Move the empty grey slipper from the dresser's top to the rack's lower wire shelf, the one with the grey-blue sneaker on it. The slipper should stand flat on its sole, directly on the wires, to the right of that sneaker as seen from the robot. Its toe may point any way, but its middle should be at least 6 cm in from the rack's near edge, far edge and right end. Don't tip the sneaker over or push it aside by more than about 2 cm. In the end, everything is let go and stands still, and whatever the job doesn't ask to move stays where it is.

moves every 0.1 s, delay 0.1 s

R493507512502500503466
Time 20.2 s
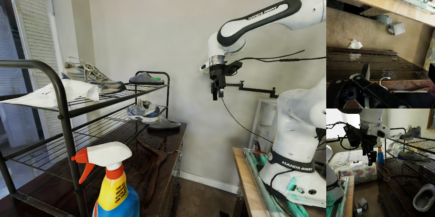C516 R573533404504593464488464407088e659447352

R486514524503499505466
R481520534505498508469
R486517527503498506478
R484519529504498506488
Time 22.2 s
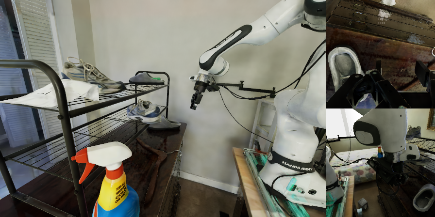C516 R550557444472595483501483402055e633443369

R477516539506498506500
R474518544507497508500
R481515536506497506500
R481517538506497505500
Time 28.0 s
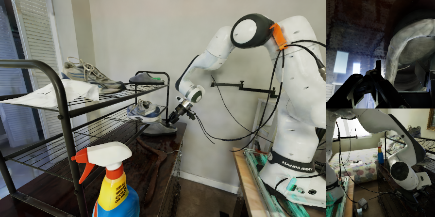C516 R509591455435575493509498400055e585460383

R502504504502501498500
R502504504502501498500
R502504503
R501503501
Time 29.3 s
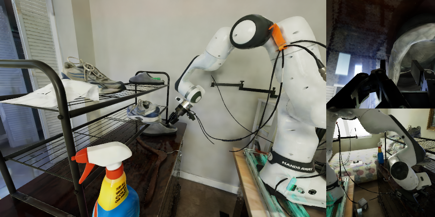C516 R510592456436577495508500400038e584461383

R501499500500500500466
R501500500500500500475
R500499499500500500483
R500499499500500500483
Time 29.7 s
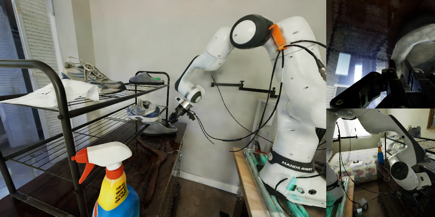C516 R510592456436577495508500400017e585460383

R500500499500500500483
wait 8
R509491497
R518483495
R533481492
R544479488
R544481486
R547482483
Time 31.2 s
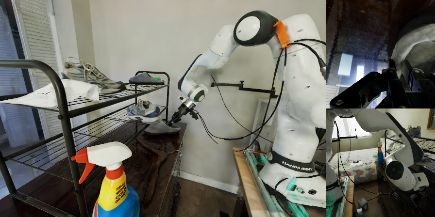C516 R517590456436577497506501400017e588458382

R549483481
R552484480
R541485483
R541484483
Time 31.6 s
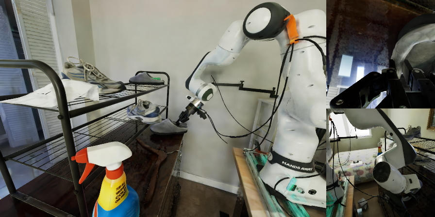C516 R530588454437577497506501400017e596453381

R542483482
R547483481
R539484483
R544472484
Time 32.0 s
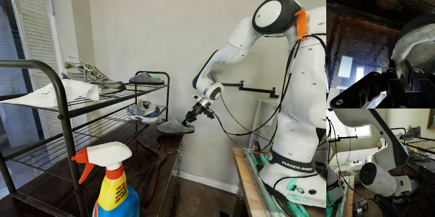C516 R541586451437578497506501400017e605449379

R550461484499500502490
R544441489499504502490
R534425492498509503490
R518413495498511505490
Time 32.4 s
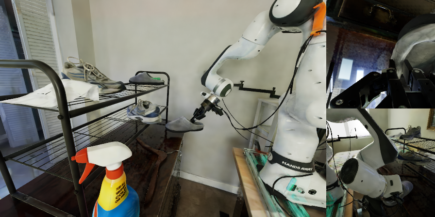C516 R555579451439579498506501400017e619445374

R508408497498512505490
R488419501499514504490
R473433506499515502490
R462461507498513500490
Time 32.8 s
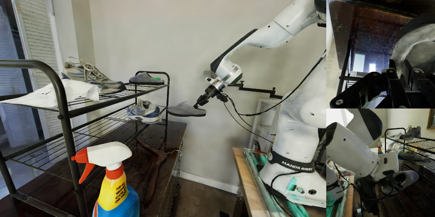C516 R555554454435576506493502400017e639443362

R457484509497511499490
R458499513497509498490
R465505514497508498490
R467506516497507498490
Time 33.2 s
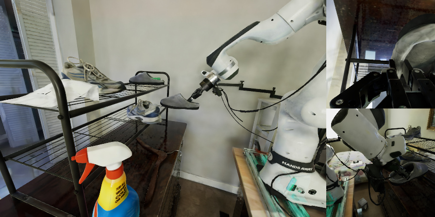C516 R544546456435575512483502401017e639442360

R469505516497507498490
R471502515498506499490
R474501513498505500490
R477501511498505500490
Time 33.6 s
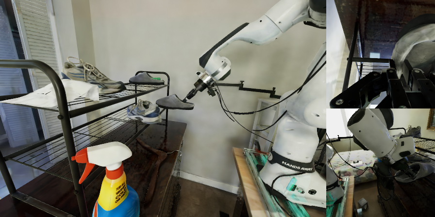C516 R537547459437576515479502402017e632442364

R481500510498505500490
R483500509498504500490
R483499508498504500490
R484499507498504500490
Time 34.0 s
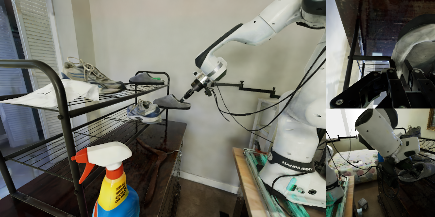C516 R533548460438576516477501403017e628442366

R484499507498504500490
R486499506498503500490
R489499505498503500490
R491499505498503500490
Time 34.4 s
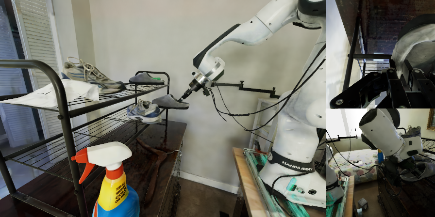C516 R530548461438577517475501403017e625442367

R493499504
R493499503
R494499503
R494499502
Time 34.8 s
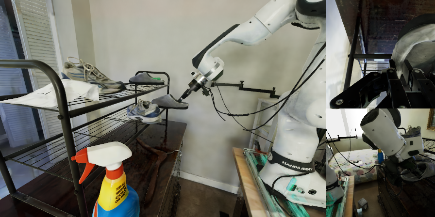C516 R529548462438577517474501403017e624443367

R496500502
R498500501
hold
hold
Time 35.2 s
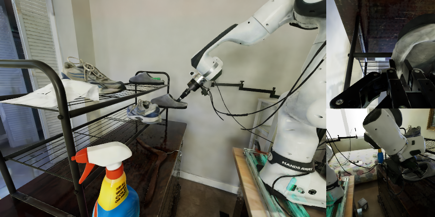C516 R528548462438577517473500404017e623443368

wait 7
R487501504
R473502507
R465503510
R456506512
R452509515
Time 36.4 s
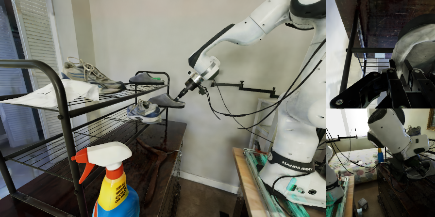C516 R524547463438577517473500404017e621443369

R455509515
R454510516
R456509515
R464507513
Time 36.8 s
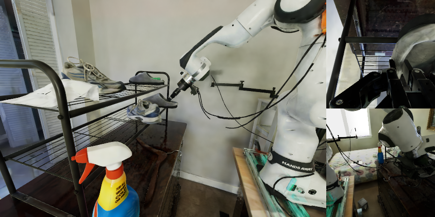C516 R510548466439577518473501404017e610446372

R468507511
R472507510
R478506508
R480508506
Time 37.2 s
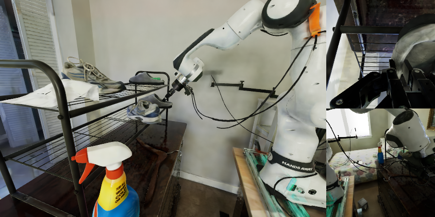C516 R502550469439577518473502404017e602449375

R483509505
R484509504
R488507503
R489507502
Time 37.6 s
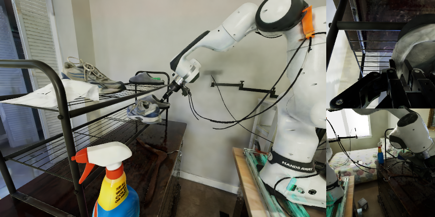C516 R499552470440577519473502404017e598450376

R489507502
R489508502
R489509502
R491508502
